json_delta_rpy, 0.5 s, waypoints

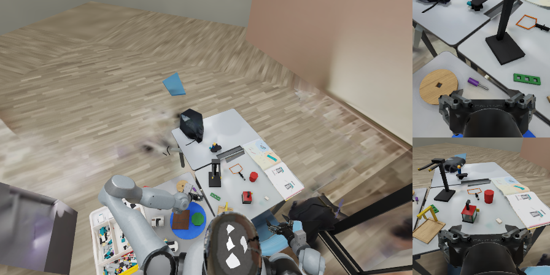R 300 -319 180, 79 24 -57, 28 -96 -1, 101. L 472 144 49, 53 -23 -82, -35 -94 4, 100. Camera -56 63 1292, 64 2 -77, 5 -100 1

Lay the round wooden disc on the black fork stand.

{"left": {"position": {"x": 45.4, "y": 102.9, "z": 18.9}, "rotation": {"roll": 8.9, "pitch": 17.9, "yaw": 9.2}, "grip": 1.00}}
